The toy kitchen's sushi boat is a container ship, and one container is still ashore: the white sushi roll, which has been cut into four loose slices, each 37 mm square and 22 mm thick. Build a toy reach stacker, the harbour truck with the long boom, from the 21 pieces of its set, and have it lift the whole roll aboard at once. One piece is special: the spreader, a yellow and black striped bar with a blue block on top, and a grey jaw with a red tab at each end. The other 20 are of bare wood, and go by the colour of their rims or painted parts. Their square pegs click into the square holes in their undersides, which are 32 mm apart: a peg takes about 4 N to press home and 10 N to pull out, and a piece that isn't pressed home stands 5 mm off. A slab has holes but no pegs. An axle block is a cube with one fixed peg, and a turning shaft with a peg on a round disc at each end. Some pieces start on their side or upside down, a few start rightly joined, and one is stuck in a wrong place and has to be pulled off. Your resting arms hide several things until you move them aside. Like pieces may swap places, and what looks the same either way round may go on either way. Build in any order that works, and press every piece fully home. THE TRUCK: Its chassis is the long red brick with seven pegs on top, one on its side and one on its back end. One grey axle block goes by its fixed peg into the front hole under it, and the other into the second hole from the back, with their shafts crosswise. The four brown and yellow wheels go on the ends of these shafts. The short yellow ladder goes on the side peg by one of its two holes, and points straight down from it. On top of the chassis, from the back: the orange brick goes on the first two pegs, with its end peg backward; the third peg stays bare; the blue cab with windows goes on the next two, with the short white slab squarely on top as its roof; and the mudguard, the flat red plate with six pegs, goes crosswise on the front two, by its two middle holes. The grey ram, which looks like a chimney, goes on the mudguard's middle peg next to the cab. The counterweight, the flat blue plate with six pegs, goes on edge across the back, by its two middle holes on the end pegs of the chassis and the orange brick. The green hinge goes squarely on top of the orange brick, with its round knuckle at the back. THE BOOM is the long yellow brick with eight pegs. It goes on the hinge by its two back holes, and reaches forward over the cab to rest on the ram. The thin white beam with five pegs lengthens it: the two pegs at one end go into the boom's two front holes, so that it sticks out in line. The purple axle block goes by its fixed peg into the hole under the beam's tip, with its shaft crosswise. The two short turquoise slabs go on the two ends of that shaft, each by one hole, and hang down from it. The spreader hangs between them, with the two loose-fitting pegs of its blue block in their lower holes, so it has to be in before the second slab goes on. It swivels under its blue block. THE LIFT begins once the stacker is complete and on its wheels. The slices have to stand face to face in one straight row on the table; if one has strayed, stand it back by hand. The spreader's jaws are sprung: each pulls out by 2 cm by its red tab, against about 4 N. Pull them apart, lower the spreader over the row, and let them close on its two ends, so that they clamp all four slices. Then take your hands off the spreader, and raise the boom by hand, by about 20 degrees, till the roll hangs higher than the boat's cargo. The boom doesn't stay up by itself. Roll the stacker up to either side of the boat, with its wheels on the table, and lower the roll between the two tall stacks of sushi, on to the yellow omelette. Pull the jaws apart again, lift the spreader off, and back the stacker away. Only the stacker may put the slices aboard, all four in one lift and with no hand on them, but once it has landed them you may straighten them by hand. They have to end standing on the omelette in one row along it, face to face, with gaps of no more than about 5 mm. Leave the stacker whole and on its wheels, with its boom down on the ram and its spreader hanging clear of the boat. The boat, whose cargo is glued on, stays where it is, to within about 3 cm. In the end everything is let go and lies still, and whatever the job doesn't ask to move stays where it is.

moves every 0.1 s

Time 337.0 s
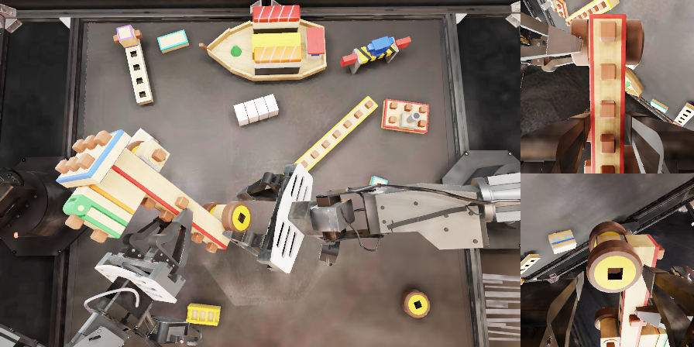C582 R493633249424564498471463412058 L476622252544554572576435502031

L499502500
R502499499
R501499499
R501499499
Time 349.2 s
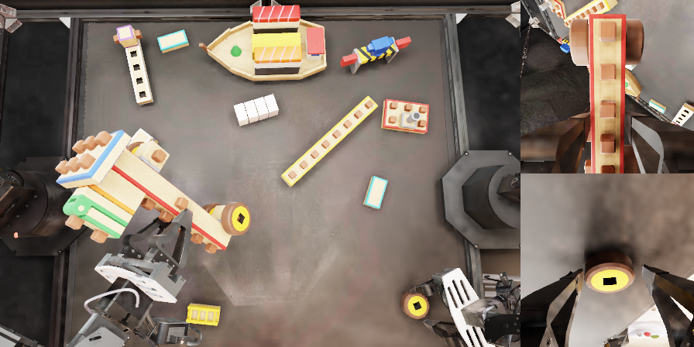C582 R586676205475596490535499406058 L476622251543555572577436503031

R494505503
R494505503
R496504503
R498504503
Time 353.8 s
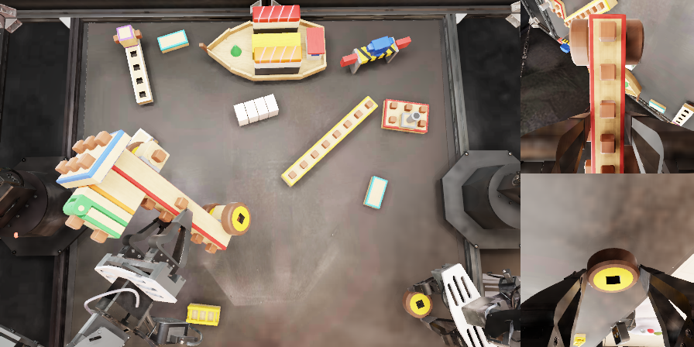C582 R579666210474596490533500406051 L476622251543555572577436503031

R456460523493510506490
R455461524492510507490
R454463525492511508490
R453462525491512509490
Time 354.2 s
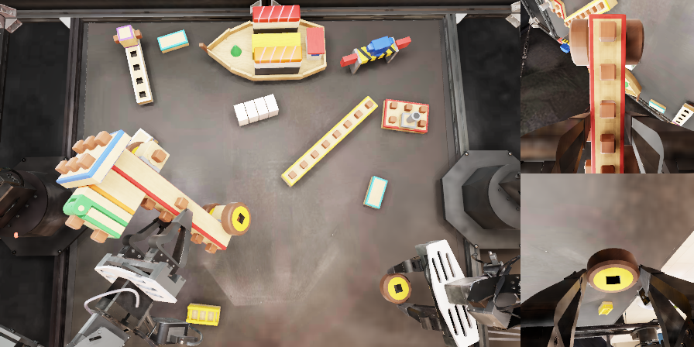C582 R563654219465593487521494402051 L476622251543555572577436503031

R453463525492512510490
R452461525491513511490
R451461525492513512490
R452461526492513512490
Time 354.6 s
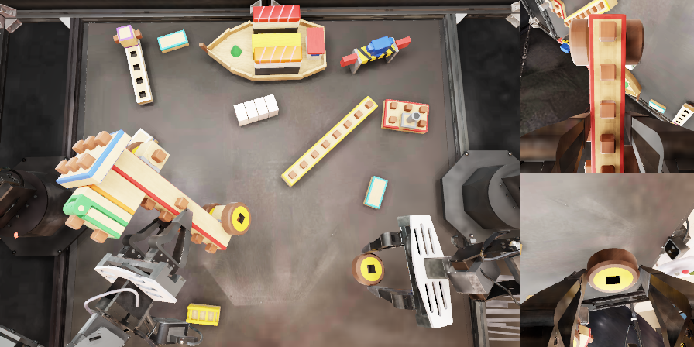C582 R547643229453587485507487401051 L476622251543555572577436503031

R452461526492513513490
R451461526493513513490
R451461526494513514490
R451460526494513514490
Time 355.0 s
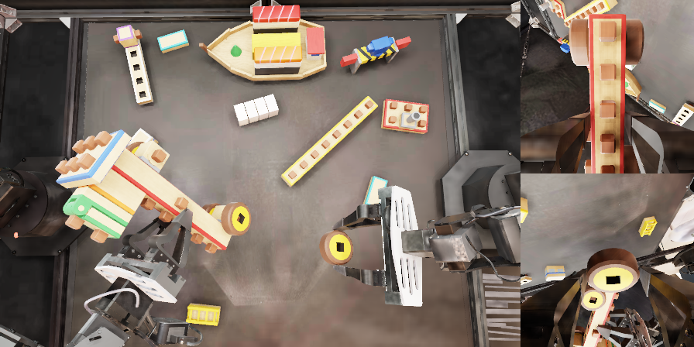C582 R531631238439578488493480402051 L476622251543555572577436503031

R450460527494513514490
R451460528495514514490
R451459528495513514490
R451458528496512515490
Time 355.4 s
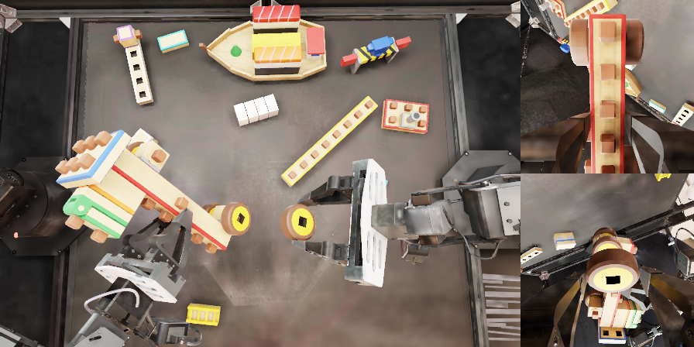C582 R515620248427568494482473406051 L476622251543555572577436503031

R451458529497512515490
R452457528498512514490
R452458528498511513490
R452457528499510513490
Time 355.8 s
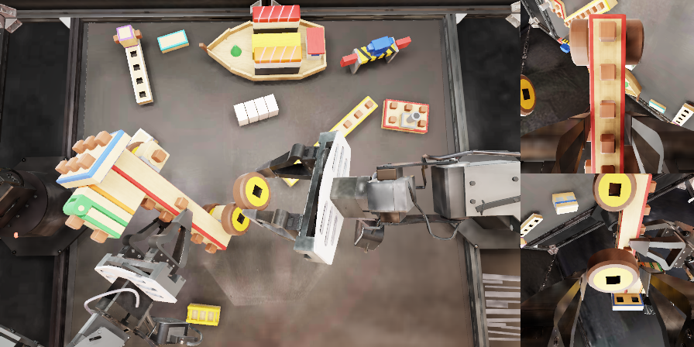C582 R499609258419558504472467410051 L476622251543555572577436503031

R457461526499508511490
R462466523500506509490
R467469518499505508490
R478475511499504507490
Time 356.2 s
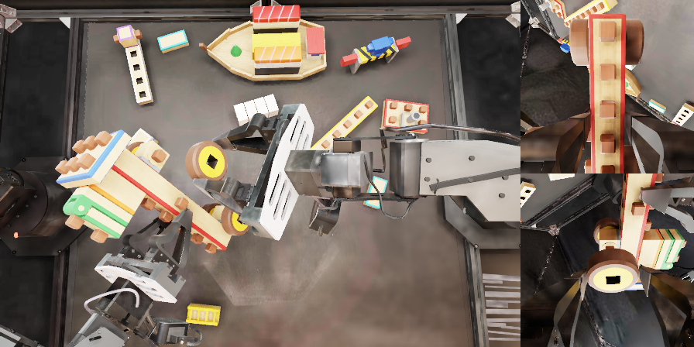C582 R486602266415552510468465412051 L476622251543555572577436503031

R481484507499503506490
R480489506499502505490
R480490506499502505490
R483490505499502505490
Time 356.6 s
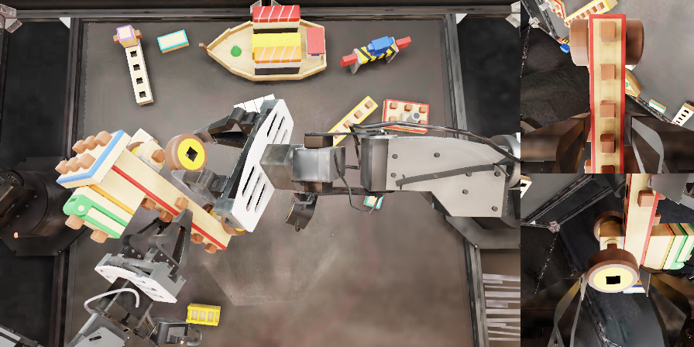C582 R480603268415551512466465413051 L476622251543555572577436503031

R489487503499501505490
R492488500499500505490
R493489500499500505490
R493491500500501504490
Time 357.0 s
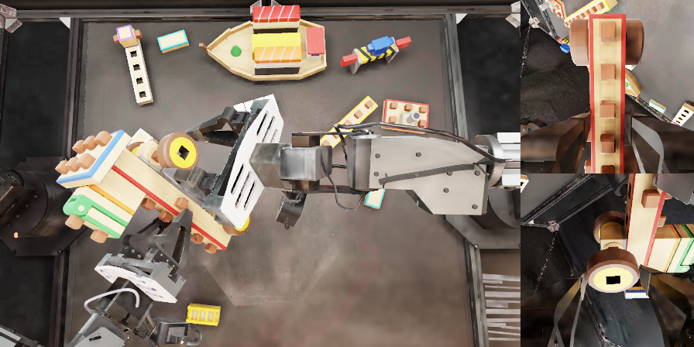C582 R477605268414550513466464413051 L476622251543555572577436503031

R494492499499501504490
R493491499499500504490
R493490498499499504490
R495489498499500504490
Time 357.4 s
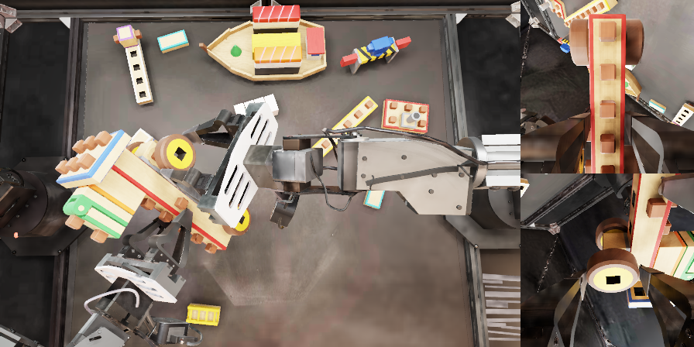C582 R476607269414550513466464413051 L476622251543555572577436503031

R497485499500500504490
R498483499500500504490
R498483499500500504490
R498483499500500504490
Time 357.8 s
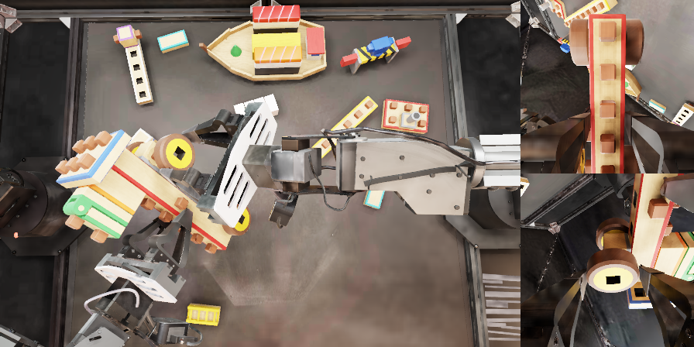C582 R476607269414550513466464413051 L476622251543555572577436503031

R498484498499500504490
R498484498499500504490
R498484498499500504490
R498484498499500504490
R498484498499500504490
R498484498499500504490
R498484498499500504490
R498484498499500504490
R499486498499500503490
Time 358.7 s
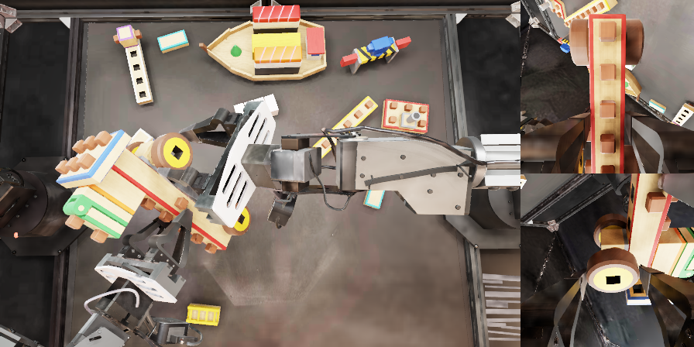C582 R475606269414549513467464413051 L476622251543555572577436503031

R500489499
R501493499
R501494499
R501493499
R501493499
R501493499
R501494499
R502494499
R501494499
R501493499
R502494499
R502494499
R501493499
R501493499
R502494499
R502494499
R501493499
R501493499
R500495499500500502490
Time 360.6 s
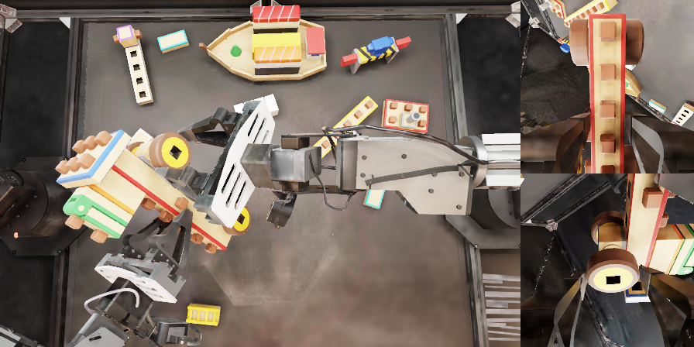C582 R475605269413548513467463413051 L476622251543555572577436503031

R499496499
R499497499499501503490
R498499499
hold
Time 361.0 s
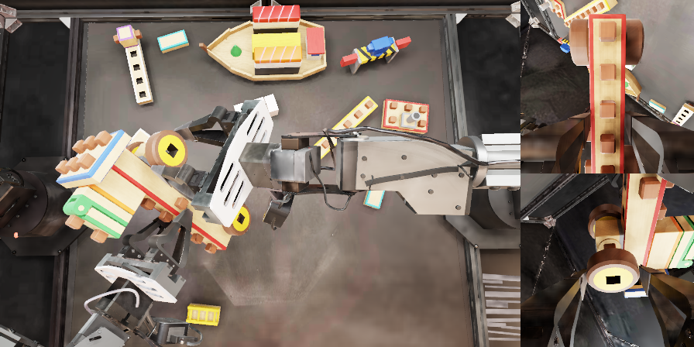C582 R474603269412546513467461414051 L476622251543555572577436503031

R500503499
R501504499
R501504499
R501504499
R501504499
R501504499
R501504499
R501504499
R501503499
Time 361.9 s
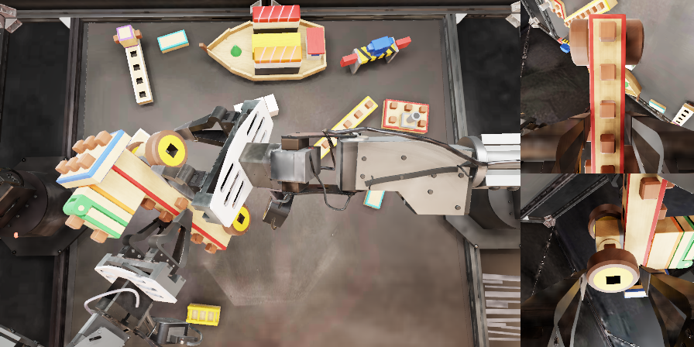C582 R474604269412546513467461414051 L476622251543555572577436503031

R500503499
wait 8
R500501499
R499502498
R499502498
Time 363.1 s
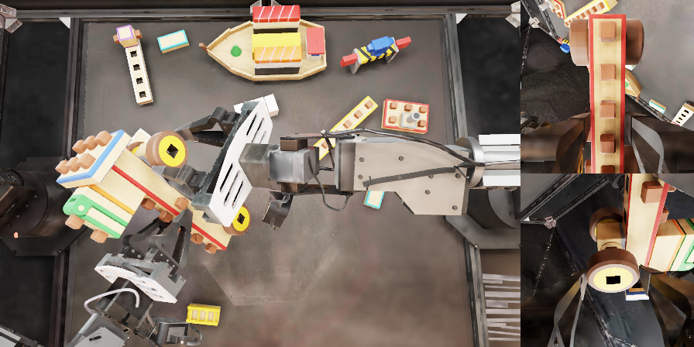C582 R474605269412546513467461414051 L476622251543555572577436503031

R499502499
R499503499
R498503498
R499502499
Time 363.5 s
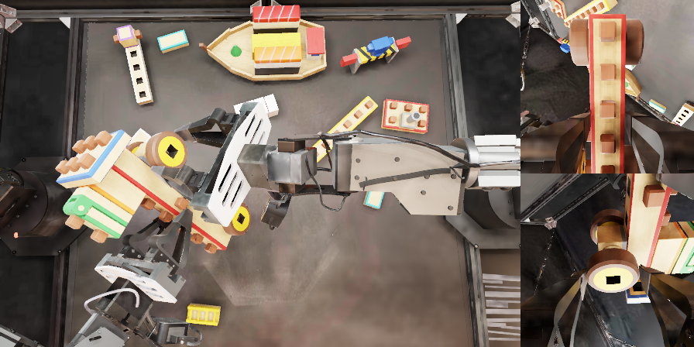C582 R473606269412546513466461414051 L476622251543555572577436503031

hold
hold
R500500498
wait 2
R502499498
R503497497
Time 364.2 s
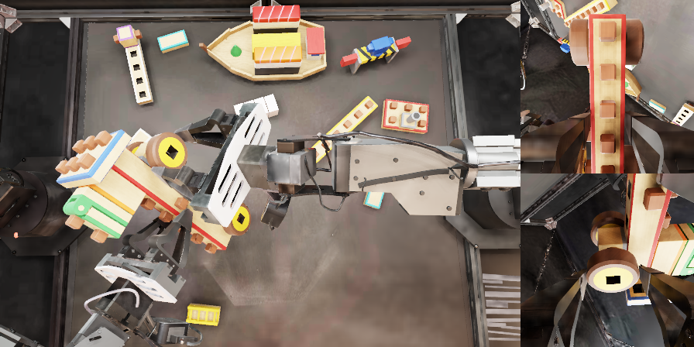C582 R473606269412546513467461414051 L476622251543555572577436503031

R503496497
R502495499
R501495500
R500496500
R500496500
R499496500
R499496500
R499496500
R499496500
R499496500
R499497500
R499497500
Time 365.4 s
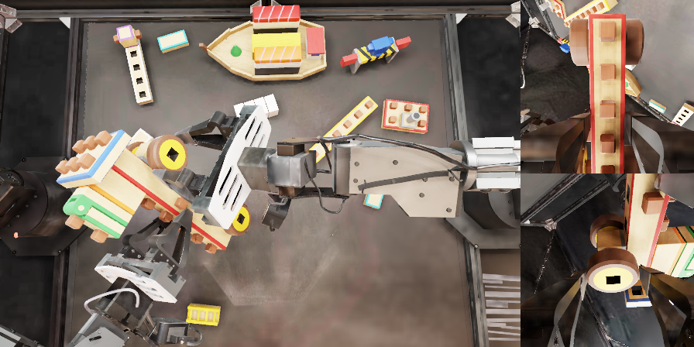C582 R473606268412546513467461414051 L476622251543555572577436503031

R499497500
hold
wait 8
R499500500
R498500500
